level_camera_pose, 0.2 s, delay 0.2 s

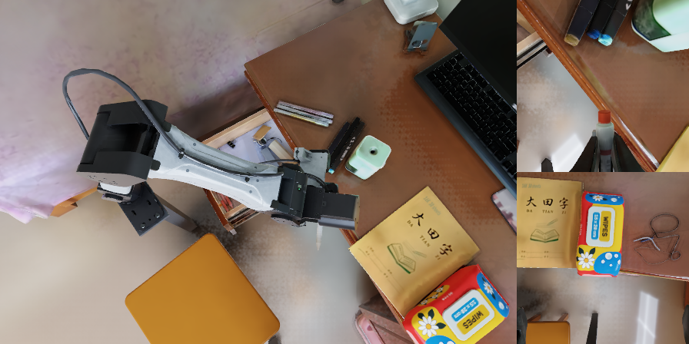R 320 455 -190, 41 86 31, 62 -1 -78, 98. L 141 712 142, 41 87 28, 91 -39 -12, 10. Camera 786, 0 96 26, 100 0 0
R580614202541586531562499422098 L535678286541587528591461488010

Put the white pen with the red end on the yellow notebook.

L548677279548585522587457476000
